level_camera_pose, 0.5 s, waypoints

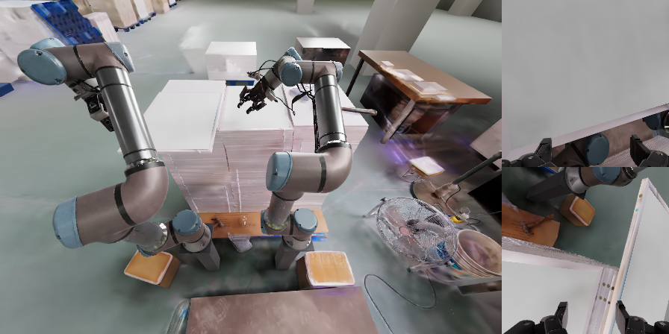R -32 456 779, -68 73 -3, -70 -67 -26, 56. L -450 438 543, 36 93 -8, 92 -37 -11, 88. Camera 567, 1 75 66, 100 -1 0
R492614445432573497430433474056 L387610386536593492592463489088

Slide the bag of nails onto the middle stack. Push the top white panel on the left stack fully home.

R500613451435576504426438473001 L396609380523597495597477494088
